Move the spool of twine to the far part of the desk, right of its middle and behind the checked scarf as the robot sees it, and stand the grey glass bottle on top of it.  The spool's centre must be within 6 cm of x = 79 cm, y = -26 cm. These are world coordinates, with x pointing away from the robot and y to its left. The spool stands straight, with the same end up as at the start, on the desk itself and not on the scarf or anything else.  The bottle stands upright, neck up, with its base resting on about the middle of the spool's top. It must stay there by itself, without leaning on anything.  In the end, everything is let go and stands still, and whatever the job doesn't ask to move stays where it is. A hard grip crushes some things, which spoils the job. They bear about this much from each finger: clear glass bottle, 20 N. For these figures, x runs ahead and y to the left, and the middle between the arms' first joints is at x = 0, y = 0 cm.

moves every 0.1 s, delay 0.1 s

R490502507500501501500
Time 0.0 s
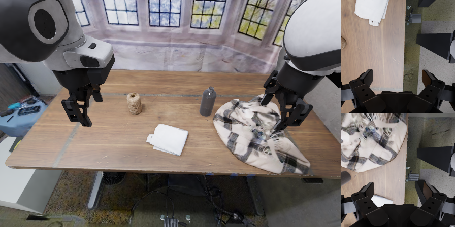C546 R568580332499600502500502400085e570497213 L445580334498600501498501400085e445496214

R479505514500503501500
R471507520500504501500
R471507520500504501500
R473505519501504502500
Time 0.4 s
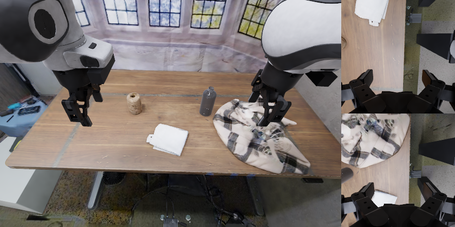C546 R558582339498600502495502400085e570494220 L445580334498600501498501400085e445496214

R472505518501504502500
R471506519501505502500
R472507520501505503500
R472506520501505503500
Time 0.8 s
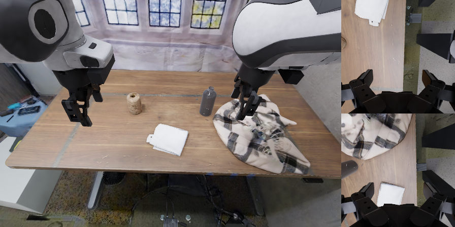C546 R547584345495600504489503401085e569491228 L445580334498600501498501400085e445496214

R472506519500506502500
R471506519500506502500
R471506519501506503500
R473506519501506503500
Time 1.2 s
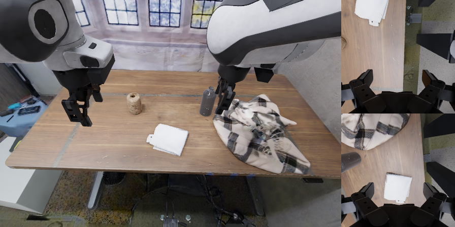C546 R535587353492600505480503402085e567489238 L445580334498600501498501400085e445496214

R472506519501506502500
R471506520501506503500
R471507520501506503500
R472507519501506503500
